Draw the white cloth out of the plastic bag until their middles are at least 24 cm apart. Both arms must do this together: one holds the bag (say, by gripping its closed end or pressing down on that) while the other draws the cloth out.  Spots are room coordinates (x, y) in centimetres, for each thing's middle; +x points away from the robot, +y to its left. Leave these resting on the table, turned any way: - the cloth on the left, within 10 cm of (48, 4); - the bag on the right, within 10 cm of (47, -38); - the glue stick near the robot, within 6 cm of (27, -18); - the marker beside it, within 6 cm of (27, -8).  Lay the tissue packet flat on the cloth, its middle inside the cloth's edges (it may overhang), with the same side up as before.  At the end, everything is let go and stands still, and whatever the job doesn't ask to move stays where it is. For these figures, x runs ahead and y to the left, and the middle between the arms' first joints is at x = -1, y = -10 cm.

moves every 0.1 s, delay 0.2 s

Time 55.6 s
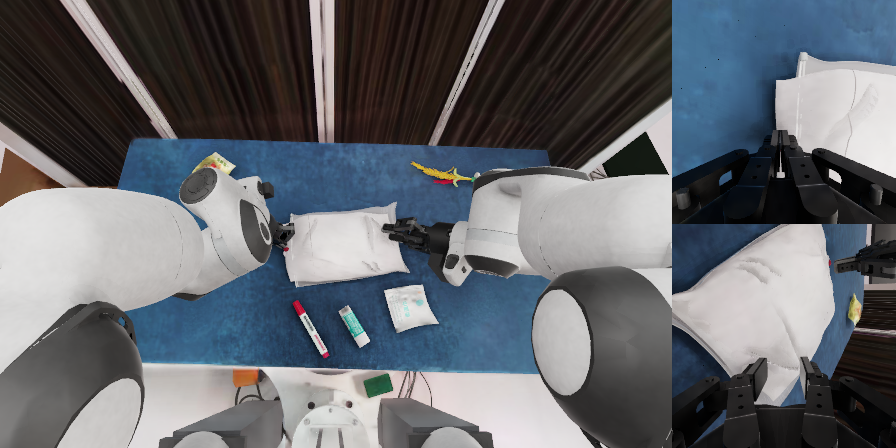C568 R532702325424556533448417522032e562562253 L469709320526596503596474511001e442561248

R503503497 L479497496
R503503497 L473495495
R503503497 L471493493
R503503497 L466491491
R503503497 L462488489
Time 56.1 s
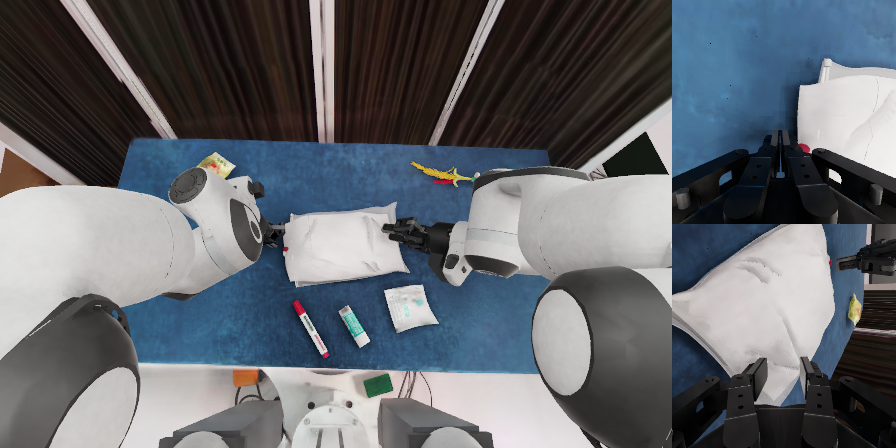C568 R532702325424556533448417522032e562562253 L462710320525597504596475512001e441561248

R503503497 L473487489
R503503497 L471486488
R503503497 L469485488
R503503497 L475486488
R503503497 L470486488
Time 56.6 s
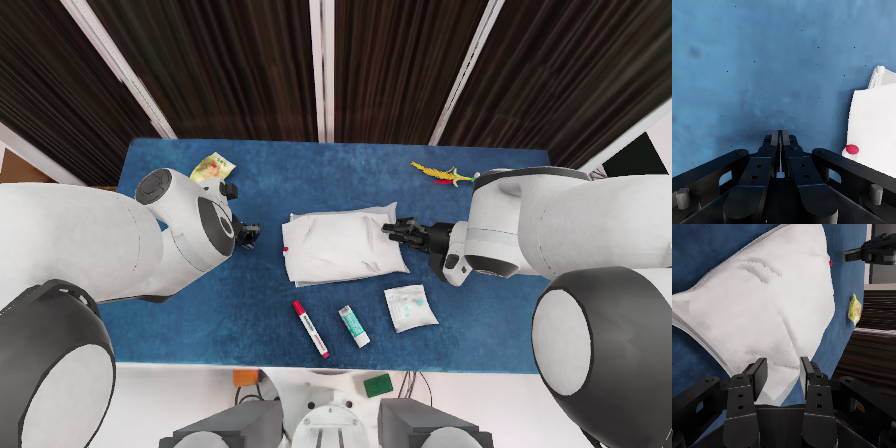C568 R532702325424556533448417522032e562562253 L447711320524597503596476513001e436560248

R503503497 L467486488
R503503497 L474486489
R503503497 L471486489
R503503497 L468486489
R503503497 L475486490
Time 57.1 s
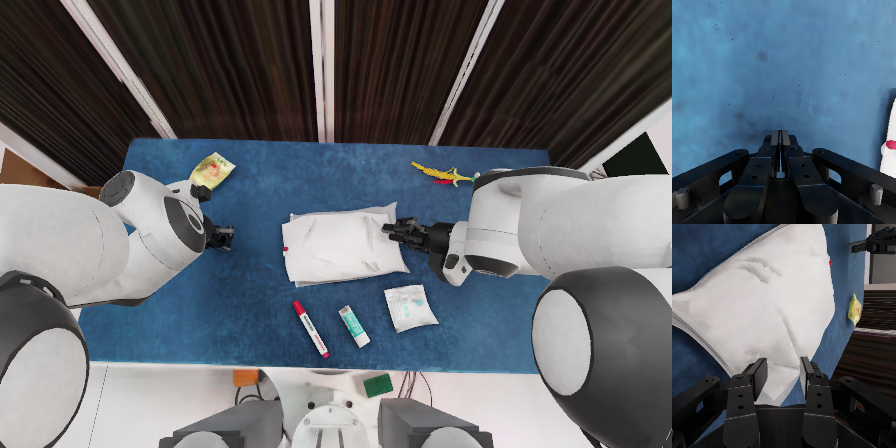C568 R532702325424556533448417522032e562562253 L433711318524597503596476513001e432560248

R503503497 L472486490
R503503497 L473486492500501497499
R503503497 L476486493500501497499
R503503497 L478486495501502497499
R503503497 L483486497501502498499
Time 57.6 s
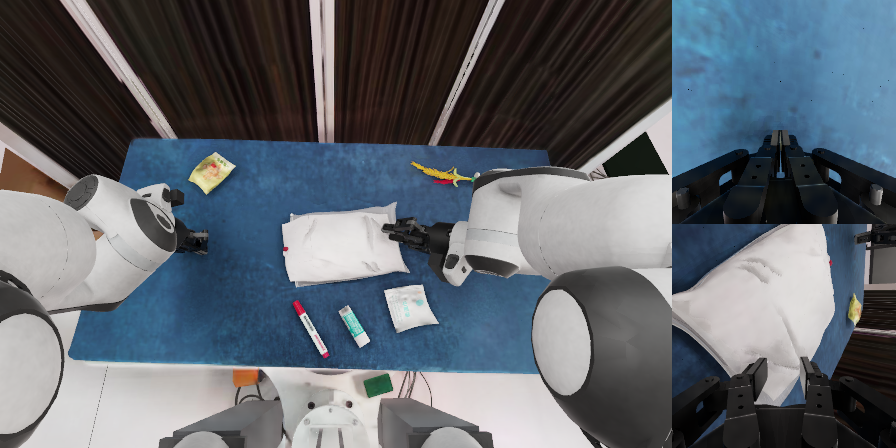C568 R532702325424556533448417522032e562562253 L419711315523597503596476513001e427560247

R503503497 L488486498500502498499
R503503497 L492487499
R503503497 L497487500500501497499
R503503497 L498488500501501497499
R503503497 L498488500501501497499
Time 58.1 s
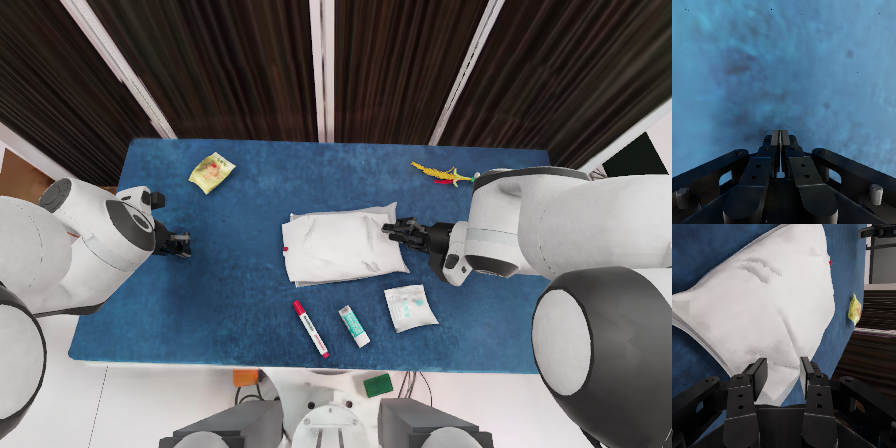C568 R532702325424556533448417522032e562562253 L411710314523597503596477513001e424560246

R503503497 L498489500500501497499
R503503497 L498489500500501497499
R503503497 L498489501
R503503497 L499489501
R503503497 L501490501
